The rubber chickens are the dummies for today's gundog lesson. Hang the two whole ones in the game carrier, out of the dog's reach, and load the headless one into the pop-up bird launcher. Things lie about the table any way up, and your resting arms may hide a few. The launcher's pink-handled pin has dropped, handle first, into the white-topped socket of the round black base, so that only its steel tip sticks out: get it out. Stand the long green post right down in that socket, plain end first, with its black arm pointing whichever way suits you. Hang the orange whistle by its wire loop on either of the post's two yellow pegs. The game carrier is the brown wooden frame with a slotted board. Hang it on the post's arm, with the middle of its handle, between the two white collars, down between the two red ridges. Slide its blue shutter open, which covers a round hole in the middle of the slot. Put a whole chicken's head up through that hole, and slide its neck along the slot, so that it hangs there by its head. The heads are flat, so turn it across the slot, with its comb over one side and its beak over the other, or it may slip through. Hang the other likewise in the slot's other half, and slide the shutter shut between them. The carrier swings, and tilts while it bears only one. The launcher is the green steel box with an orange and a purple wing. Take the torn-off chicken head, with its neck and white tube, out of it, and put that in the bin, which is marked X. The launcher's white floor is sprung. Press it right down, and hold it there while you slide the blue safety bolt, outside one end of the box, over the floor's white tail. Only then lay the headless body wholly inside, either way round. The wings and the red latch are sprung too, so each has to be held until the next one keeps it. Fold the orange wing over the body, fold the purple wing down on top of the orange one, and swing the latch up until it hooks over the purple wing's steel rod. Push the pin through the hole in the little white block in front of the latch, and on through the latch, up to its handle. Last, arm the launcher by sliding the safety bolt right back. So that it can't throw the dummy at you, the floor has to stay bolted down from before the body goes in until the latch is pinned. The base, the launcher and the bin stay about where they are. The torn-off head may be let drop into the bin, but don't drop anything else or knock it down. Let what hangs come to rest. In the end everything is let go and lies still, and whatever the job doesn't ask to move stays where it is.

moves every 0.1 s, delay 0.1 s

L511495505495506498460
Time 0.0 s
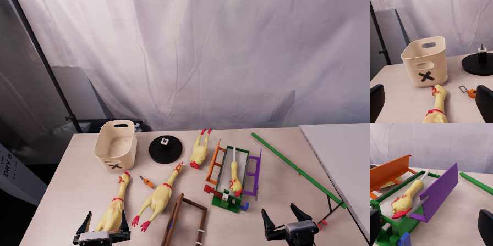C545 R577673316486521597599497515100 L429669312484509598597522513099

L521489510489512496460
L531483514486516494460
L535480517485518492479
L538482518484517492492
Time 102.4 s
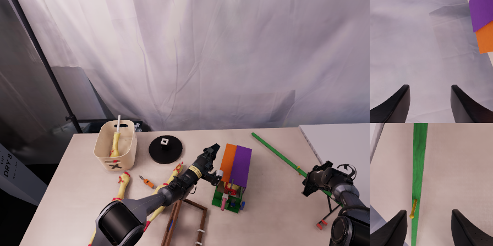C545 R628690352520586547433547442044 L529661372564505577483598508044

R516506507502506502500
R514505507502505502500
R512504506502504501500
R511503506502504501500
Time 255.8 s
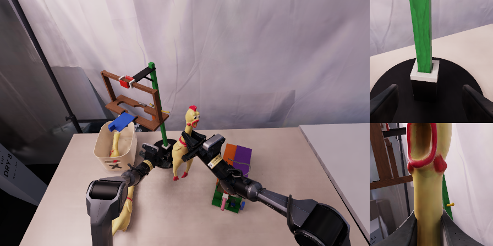C545 R498629367436476573571518568018 L466702400540537584590502457069

L499497501
hold
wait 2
L502505509501506499500
L503511518502511499500
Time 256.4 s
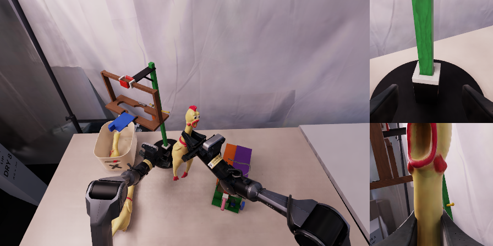C545 R498629367436476573571518568018 L466701401541536584590502456069

L503511515502510499500
L505513513501508499500
L506511512500506499500
L506508511500505499500
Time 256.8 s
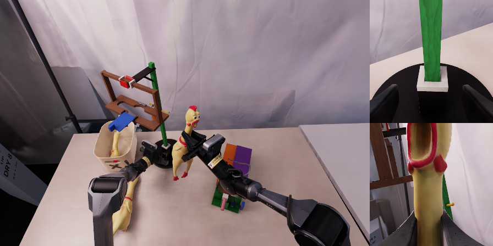C545 R498629367436476573571518568018 L467705407550534580584503446069

L507507509500503499486
L506506508500501499486
L506506507499500499493
L504504505
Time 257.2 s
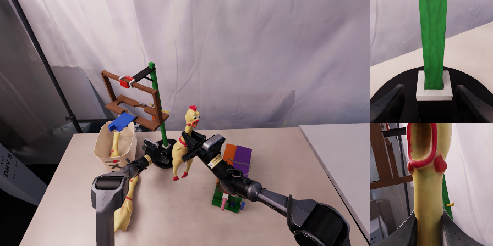C545 R498629367436476573571518568018 L468706410552532579583503444056

L505504504
L506506505
L507507505
L507508505
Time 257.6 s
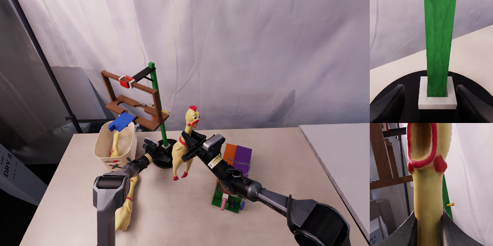C545 R498629367436476573571518568018 L469706412552532579583502444056

L505507503
L504506501
L502505500499500501460
L502505499499500501460
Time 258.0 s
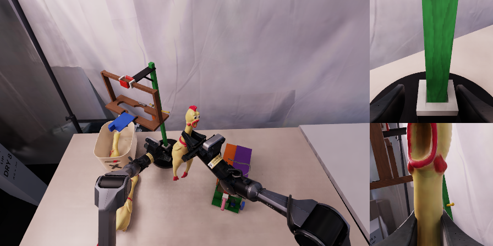C545 R498629367436476573571518568018 L470707413553532579583502444048

L501505500499499501460
L499505501498498501467
L498505501498498501467
L497505501498498501467
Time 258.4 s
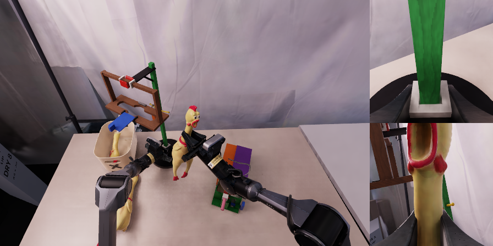C545 R498629367436476573571518568018 L472707413553532578582502443034

L497505501
L497505501
L497505501
L497505501
L497505501
L497505501
L497505501
L497505501
L497505501
L497505501
L497504501
L497505501
L497505501
L497503502499497501490
L498501502499497500490
L499500502499496500490
L499499503500495500490
L498499504500494500490
L498499505499493500490
L498499506499492500490
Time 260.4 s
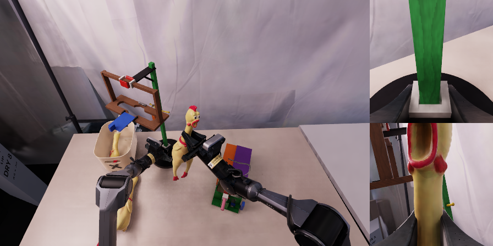C545 R498629367436476573571518568018 L472707413551531580584502446034

L497499506499492500490
L496499507499492500490
L495499507499492500490
L495499507499491500490
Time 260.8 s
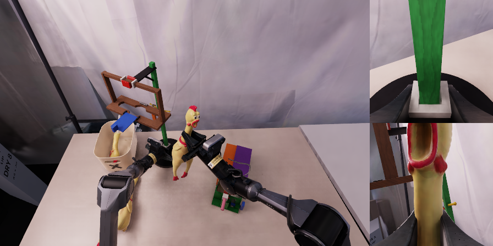C545 R498629367436476573571518568018 L472707414547531582586502450034

L494499507499491500490
L493499507499491500490
L493499507499491500490
L493499507499491500490
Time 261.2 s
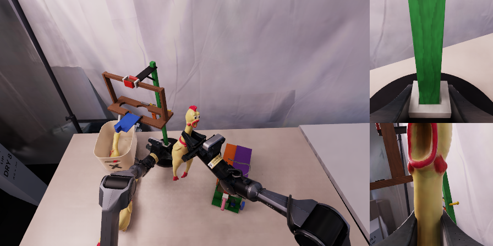C545 R498629367436476573571518568018 L472707415543531585589502455034

L493499507499492500490
L492499507499492500490
L492498507500492500490
L491498508500491500490
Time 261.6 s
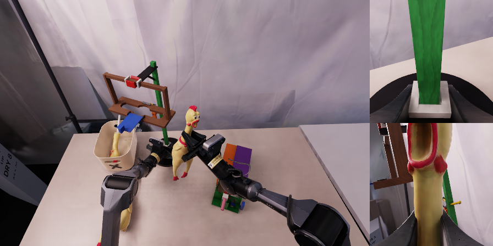C545 R498629367436476573571518568018 L472707416538531587591502459034

L491498508500491500490
L490498508499491500490
L490498508499491500490
L490498508500491499490
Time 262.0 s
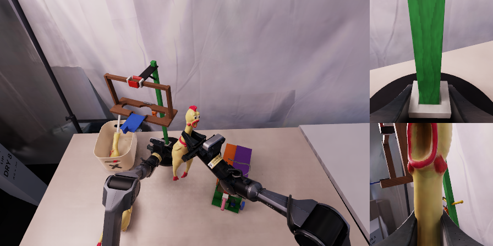C545 R498629367436476573571518568018 L472707417533532589594502465034

L489498509500491499490
L488498509500491499490
L488498509500492499490
L488498509500491499490
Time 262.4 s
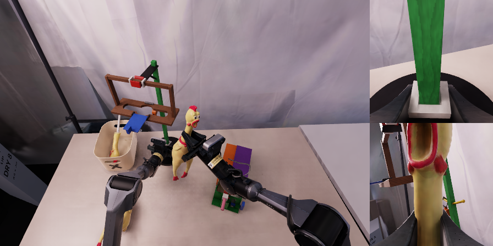C545 R498629367436476573571518568018 L472707417528532591595502470034

L487498509500491499490
L487498509500493499490
L487498508500494499490
L487498507500495499490
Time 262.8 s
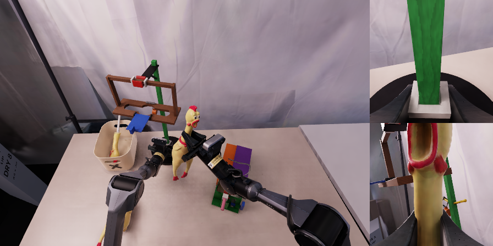C545 R498629367436476573571518568018 L472707418525532592596502473034

L487498507500496499490
L487498506500496499490
L487498506500496499490
L487498506500496499490
L487498506500496499490
L487498507500496499490
L487498506500496499490
L487498506500496499490
L487498506500496499490
L487498506500496499490
L486498507500495499490
L484498508500494499490
L483498508500494499490
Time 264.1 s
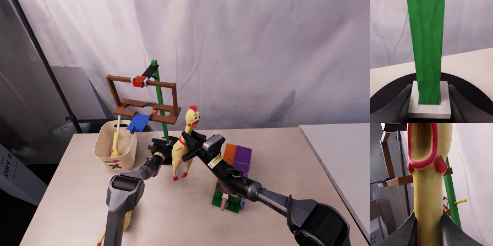C545 R498629367436476573571518568018 L472707418524532592597502474034

L481498509500493499490
L480498509500493499490
L478498509500492499490
L477497510500492499490
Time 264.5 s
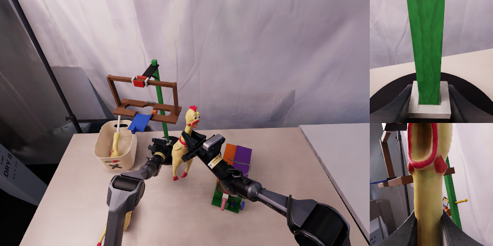C545 R498629367436476573571518568018 L472707419522532592597502476034

L476497510500492499490
L474497510500492499490
L473497510501492499490
L473497510501492499490
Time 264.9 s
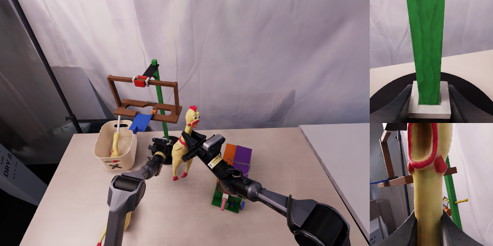C545 R498629367436476573571518568018 L472707419521533592597502477034

L473497509501492499490
L473497509501493499490
L474497509501493499490
L473497509501493499490
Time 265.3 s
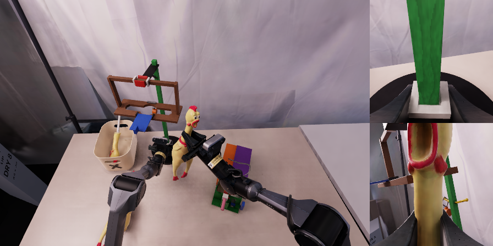C545 R498629367436476573571518568018 L472707419520532592598502478034

L475497509501494499490
L475497508501494499490
L475497508501494499490
L475497508501494499490
L475497508501494499490
L475497508501494499490
L475497508501494499490
L475497508501494499490
L475497508501494499490
L475498508501494499490
L500500500500500500490
hold
L498500501
L498500501
L494500503
L490500505500501500490
L487500506
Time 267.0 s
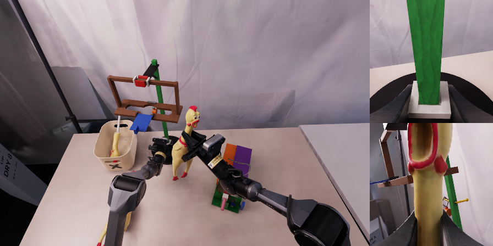C545 R498629367436476573571518568018 L472707419520532592598502478034

L485500508500502500490
L485500507
L486500507501501500490
L486500507501501500490
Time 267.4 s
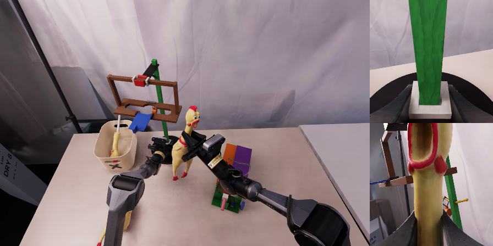C545 R498629367436476573571518568018 L472707420524533591597502474034

L485500508501502500490
L485500508501502501490
L485499508501502501490
L486499508501502501490
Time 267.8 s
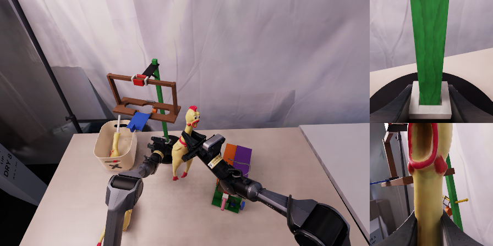C545 R498629367436476573571518568018 L471707421528533590595502470034

L485500508500502501490
L485499509501502501490
L485500509501502501490
L486499508501502500490
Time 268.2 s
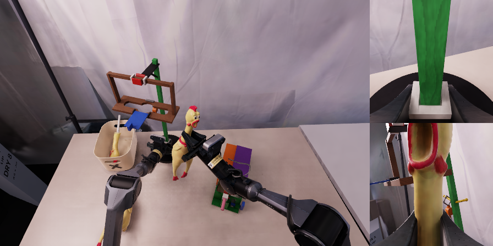C545 R498629367436476573571518568018 L471707422532533589594502466034

L486499508501503501490
L486500508501503501490
L486500507
L486500506
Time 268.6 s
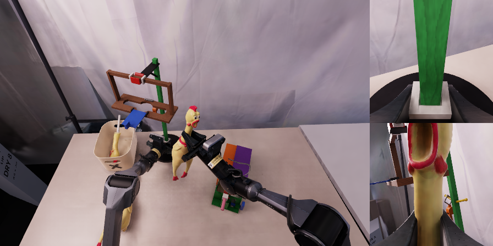C545 R498629367436476573571518568018 L471707423536533587592502461034

L486500505
L486500505
L486500505
L487500505
L486500505
L486500505
L486500505
L486500505
L486500505
L486500505
L486500505
L486500504500496501490
L485500503500495500490
L485500503500493501490
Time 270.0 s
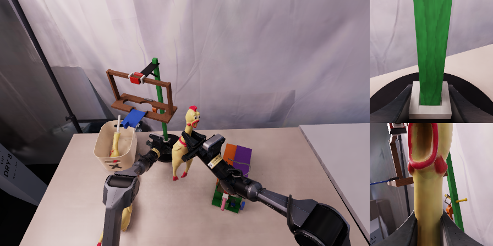C545 R498629367436476573571518568018 L471707423536532587592502461034

L484500502500492501490
L484500501500492501490
L484501500499492501490
L484501499499492501490
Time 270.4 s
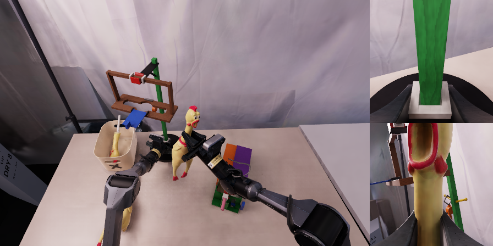C545 R498629367436476573571518568018 L470707423532531589594502466034

L484501498499492501490
L485501497499492501490
L485501497498492501490
L485501496498492501490
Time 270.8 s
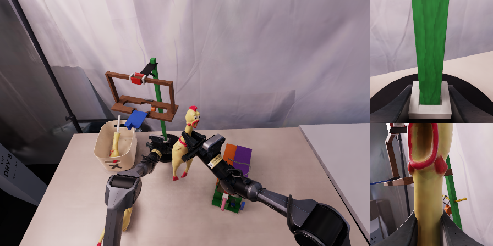C545 R498629367436476573571518568018 L469707423527531591596502471034

L486501496498492501490
L486501496498492501490
L486501496498492501490
L486501495498493501490
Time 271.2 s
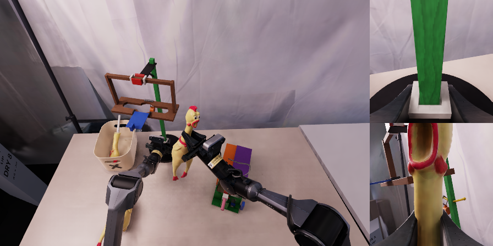C545 R498629367436476573571518568018 L468707422521531593597502477034

L487501495498493501490
L488501496498494501490
L488501496498496501490
L489501497498497501490
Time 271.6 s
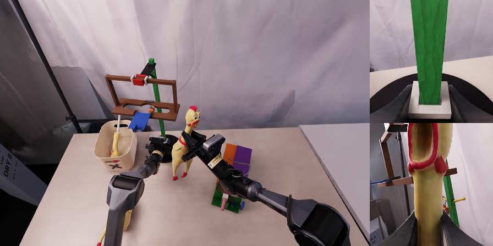C545 R498629367436476573571518568018 L467707422517531594598502481034

L489501497
L489501497
L490501497
L490501497
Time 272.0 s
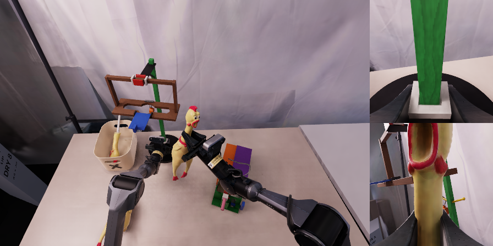C545 R498629367436476573571518568018 L467707422517531594598502482034

L490501497
L490501497
L490501497
L490501497
L490501497
L490501497
L494501499499499500490
L497500500
L496500500500499500540
L496500500500499500540
L497500500500499500535
L507500498500502500514
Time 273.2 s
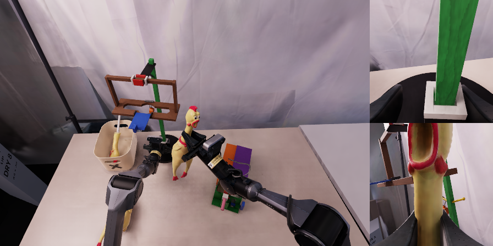C545 R498629367436476573571518568018 L462707422513531594599501486073

L512500497
L514500497500503500500
L512500497
L510500497
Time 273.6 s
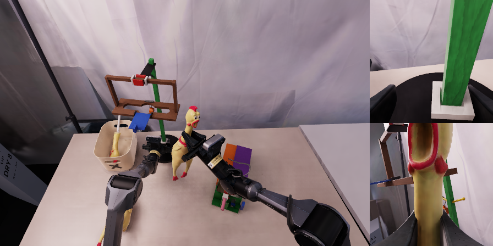C545 R498629367436476573571518568018 L463707422514531594599502485074

L507500498
L504500499
L499497489
L496493478
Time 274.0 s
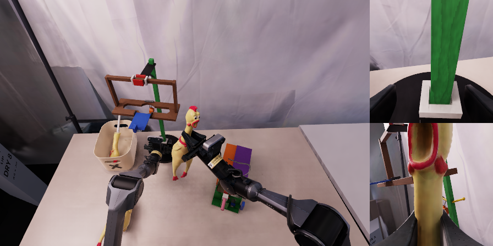C545 R498629367436476573571518568018 L465707421515532594599502484074

L495490471
L495488470500500500500
L493494468493500502525
L492500467486500505525
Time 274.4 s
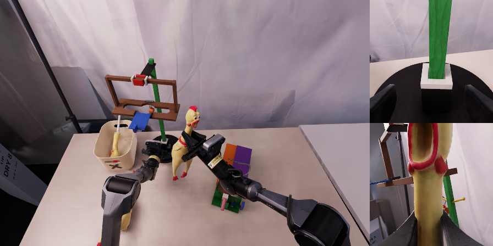C545 R498629367436476573571518568018 L463705410515534593599502483087

L491504464481500507512
L490506461478500508500
L489504458477501508500
L488501456477501508500
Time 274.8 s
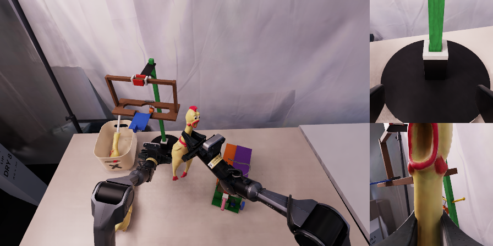C545 R498629367436476573571518568018 L461704398512554583598505482098

L490500466483501506500
L489500466484501506500
L487499463484501506500
L486498463484500505500
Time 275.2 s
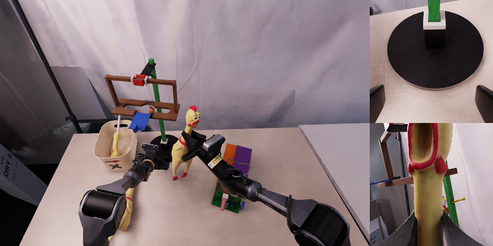C545 R498629367436476573571518568018 L459702386510570571598507480098

L483499462484500505500
L481500461483499505500
L479501461483498504500
L476501460483497503500
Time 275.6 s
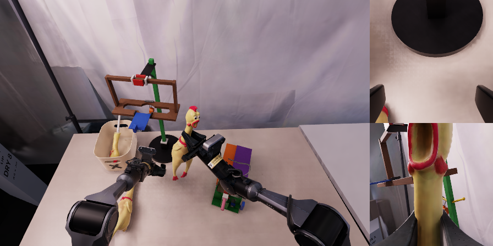C545 R498629367436476573571518568018 L454700374506581558597508479098

L474501460483496502500
L473501459483496502500
L482502471487497501500
L482501471488496499500
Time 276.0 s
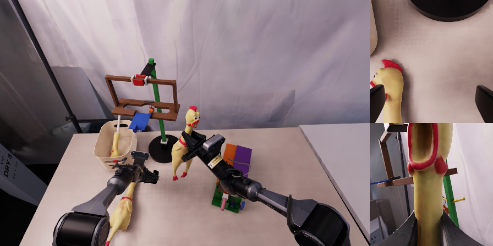C545 R498629367436476573571518568018 L447699362502589545598507481098

L479500468487495498500
L474499462485494497500
L482500472488496497500
L483500471487497496500
